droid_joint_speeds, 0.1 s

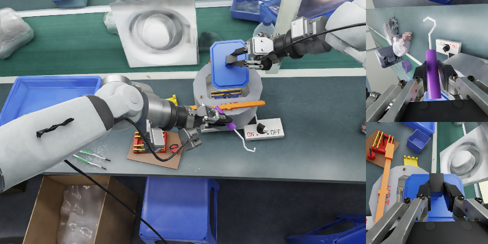R joints -123 -54 89 77 65 3 -46, 621 7 274, 27 74 -61, 87 7 48, 22. L joints 84 68 -39 -114 -11 -35 -19, 444 20 242, 25 -73 -63, -6 64 -77, 18. Camera 141 34 850, 44 15 -89, 8 -99 -12

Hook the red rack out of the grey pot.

[-0.03, -0.03, -0.01, -0.02, -0.02, 0.03, 0.00, 1.00, 0.19, 0.06, -0.03, 0.04, -0.83, -0.18, 0.62, 1.00]
